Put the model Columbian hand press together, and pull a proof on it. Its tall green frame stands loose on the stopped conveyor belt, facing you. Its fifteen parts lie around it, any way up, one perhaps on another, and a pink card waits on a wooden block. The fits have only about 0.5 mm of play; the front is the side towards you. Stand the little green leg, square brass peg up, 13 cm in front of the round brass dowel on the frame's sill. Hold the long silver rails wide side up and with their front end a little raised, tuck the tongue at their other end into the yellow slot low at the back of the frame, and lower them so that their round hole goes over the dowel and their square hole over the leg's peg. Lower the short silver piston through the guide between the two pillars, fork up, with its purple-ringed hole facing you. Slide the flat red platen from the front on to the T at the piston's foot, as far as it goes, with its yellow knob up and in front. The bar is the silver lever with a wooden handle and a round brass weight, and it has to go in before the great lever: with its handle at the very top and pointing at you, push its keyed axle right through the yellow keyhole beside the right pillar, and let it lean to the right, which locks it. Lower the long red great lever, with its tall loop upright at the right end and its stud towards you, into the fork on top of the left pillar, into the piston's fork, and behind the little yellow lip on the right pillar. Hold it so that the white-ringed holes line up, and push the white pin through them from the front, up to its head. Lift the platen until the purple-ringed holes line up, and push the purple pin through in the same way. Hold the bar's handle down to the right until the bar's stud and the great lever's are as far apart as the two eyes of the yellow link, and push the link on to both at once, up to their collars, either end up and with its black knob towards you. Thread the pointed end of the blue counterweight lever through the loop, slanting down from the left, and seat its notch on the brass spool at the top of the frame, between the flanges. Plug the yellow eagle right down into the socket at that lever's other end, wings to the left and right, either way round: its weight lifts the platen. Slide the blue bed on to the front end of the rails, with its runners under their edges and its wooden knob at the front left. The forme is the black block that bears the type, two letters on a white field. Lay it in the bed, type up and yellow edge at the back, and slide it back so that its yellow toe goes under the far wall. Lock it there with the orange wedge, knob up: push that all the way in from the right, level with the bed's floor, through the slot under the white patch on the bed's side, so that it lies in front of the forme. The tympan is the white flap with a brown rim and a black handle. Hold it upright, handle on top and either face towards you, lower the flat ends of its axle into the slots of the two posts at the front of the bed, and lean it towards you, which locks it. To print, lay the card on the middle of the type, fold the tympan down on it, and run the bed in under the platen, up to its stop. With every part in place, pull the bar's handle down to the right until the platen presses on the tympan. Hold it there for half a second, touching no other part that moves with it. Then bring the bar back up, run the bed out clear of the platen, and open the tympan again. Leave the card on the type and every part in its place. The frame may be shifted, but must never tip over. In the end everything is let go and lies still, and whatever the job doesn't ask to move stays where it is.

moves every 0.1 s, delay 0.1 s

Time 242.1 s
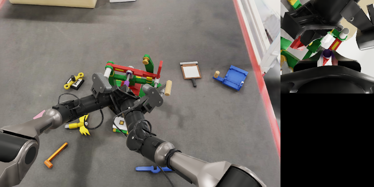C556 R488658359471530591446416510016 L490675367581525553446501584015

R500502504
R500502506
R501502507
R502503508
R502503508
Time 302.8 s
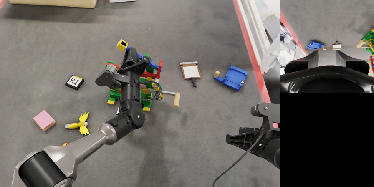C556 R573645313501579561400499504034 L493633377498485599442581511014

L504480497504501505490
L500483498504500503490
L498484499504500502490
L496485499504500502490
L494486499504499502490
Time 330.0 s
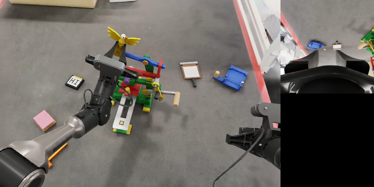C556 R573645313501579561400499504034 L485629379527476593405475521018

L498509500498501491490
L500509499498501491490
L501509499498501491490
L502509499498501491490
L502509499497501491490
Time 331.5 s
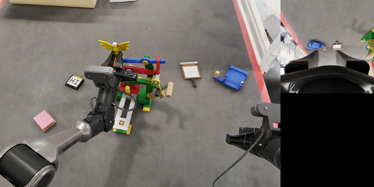C556 R573645313501579561400499504034 L482638380516476596403516520018

L503508499498501492490
L501506500499501493490
L500504501500501494490
L501504501500501496490
L501504501
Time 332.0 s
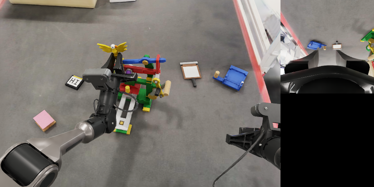C556 R573645313501579561400499504034 L481640380513475596407529520018

L502503501
L502503501
L502503501
L502503501
L502503500
L502503500
L502503500
L502502500
L502502500
L502502500
L502502500
L501502500
L501502500
L501502500
L501502500
L501502500
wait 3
R499496510500499502500 L499509501497500501514
R499493519501498503500 L498517503494500501510
R497489532502496503500 L497516503495500501511
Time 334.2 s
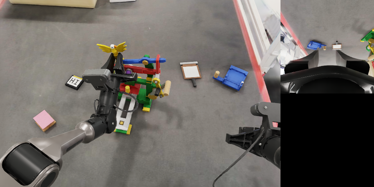C556 R573644315500580561400498503034 L482643380514478597407529521028

R496487540503495502500 L494505502
R496486541504494501500 L493505502
R497487542505494501500 L495503498
R498487543505494501500 L496501495499499500500
R498487541505495502500 L497500493500499500500
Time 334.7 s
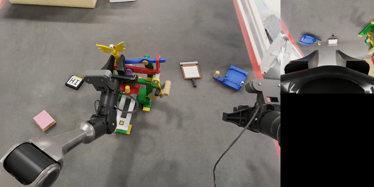C556 R571642332493578562400496494034 L482643380514478597406529520030

R499488541506496502500 L496498486
R500488542507496502500 L494496480
R501488539507496501500 L493494479500499500500
R502488540508496501500 L482487484498500501500
R503487541508496501500 L470477489496500502500
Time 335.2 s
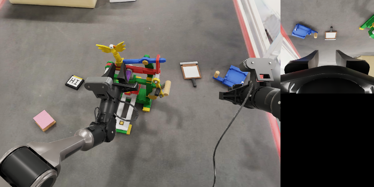C556 R571643349488576563401495488034 L483647373517485597406527521030

R503486538508497502500 L466475493495500502500
R504487537508497502500 L459478492492500503500
R505487536509497502500 L455483490490501505500
R505486535509498501500 L454486489489501506500
R506489535509498501500 L455490486489500505500
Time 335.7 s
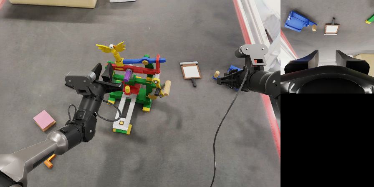C556 R573647364485574565402495483034 L471642369521499598405524521030

R507492535509498501500 L456494483489499505500
R508492534509498501500 L458497481489498505500
R508492529508499501500 L458501479487498504500
R508490524507499501500 L458504477485498504500
R506485517507500501500 L464505481487497503500
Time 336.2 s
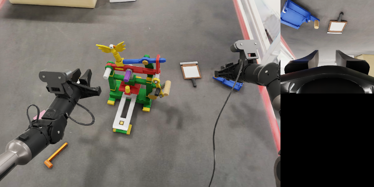C556 R576656379483573566402496479034 L456641361523519595403517519030

R506484516507500501500 L466507479486497503500
R507484518508500501500 L466510477484496503500
R506481515508500501500 L470509480485496502500
R505483514507500501495 L471511478485495501500
R504484514507500500495 L470512475484495501500
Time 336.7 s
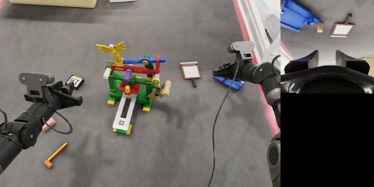C556 R579666387483573566403497478032 L443644349519543588402512515030

R503483514507499500500 L470511475485495501500
R503483514507499500500 L471511472485495502500
R503482515508499500500 L472510470486494502500
R503481515508499500500 L471510468486494502500
R503474511508500501500 L478509479490494500500
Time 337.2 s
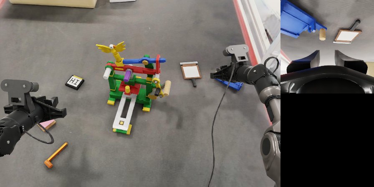C556 R580675392483574565403499476030 L433645337513559580401507511030

R502465505508500502500 L480509478490494500500
R502459502508501502500 L478508474490494501500
R502456502508501502500 L476507471489493501500
R502456501508501501500 L480508477491493500500
R501456501508501502500 L485509481492494499500
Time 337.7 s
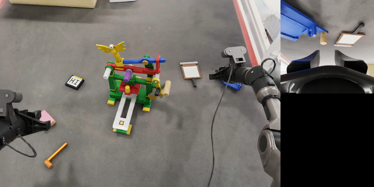C556 R580678394483574565403499475030 L424644324504568574400501505030

R501461500507501502500 L488508483492495498500
R500469499505500501500 L489509485492495498500
R499481499503500500500 L491510488493495498500
R499493499 L493509491494496498500
L494509494495496498500
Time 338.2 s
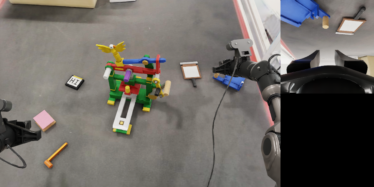C556 R581668395483569570403500477030 L421643317500571571400499502030

R498503499 L494510495494496497500
R499502499 L494511496494496497500
R499502499 L494511495494496497500
R499502499 L495510496495497498500
R499502500 L497510499495497497500
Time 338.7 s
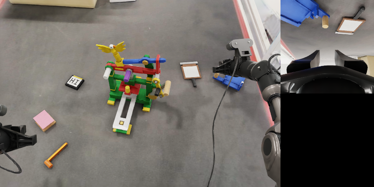C556 R580668395483569570403500476030 L419642313498572569400498500030

L498511502495497497500
L498512504495497497500
L498511504496498497500
L499511505496498497500
L499511505496498497500
